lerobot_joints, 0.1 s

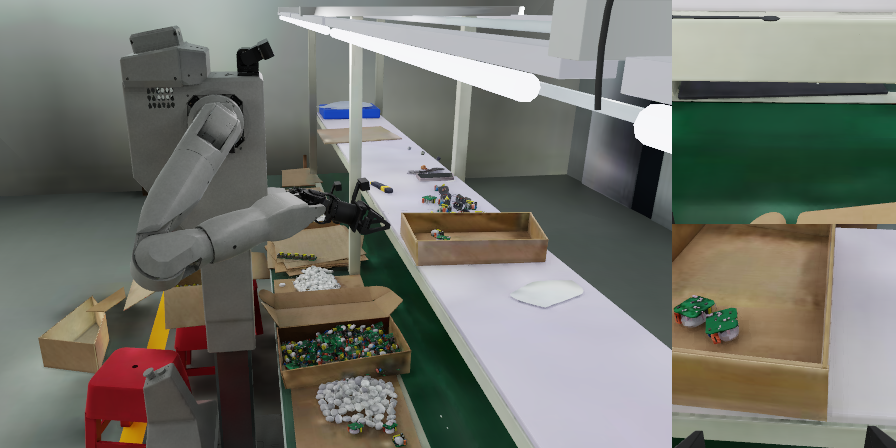R joints 37 -52 -14 142 -58 -22 -31, 442 -314 562, 95 6 -31, 7 -100 1, 62. L joints -30 3 4 -126 4 26 0, 451 253 389, 94 2 -34, 2 -100 0, 89. Camera 99 -1805 1115, 13 93 -34, 99 -14 0
{"right_j1.pos": 37.3, "right_j2.pos": -51.8, "right_j3.pos": -13.7, "right_j4.pos": 142.0, "right_j5.pos": -57.5, "right_j6.pos": -22.5, "right_j7.pos": -30.5, "right_grip.pos": 69, "left_j1.pos": -30.3, "left_j2.pos": 2.9, "left_j3.pos": 3.8, "left_j4.pos": -125.7, "left_j5.pos": 4.4, "left_j6.pos": 25.5, "left_j7.pos": 0.1, "left_grip.pos": 99}

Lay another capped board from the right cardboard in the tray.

{"right_j1.pos": 41.9, "right_j2.pos": -55.4, "right_j3.pos": -15.9, "right_j4.pos": 138.4, "right_j5.pos": -55.1, "right_j6.pos": -22.4, "right_j7.pos": -25.2, "right_grip.pos": 70, "left_j1.pos": -30.3, "left_j2.pos": 2.9, "left_j3.pos": 3.8, "left_j4.pos": -125.7, "left_j5.pos": 4.4, "left_j6.pos": 25.5, "left_j7.pos": 0.1, "left_grip.pos": 99}
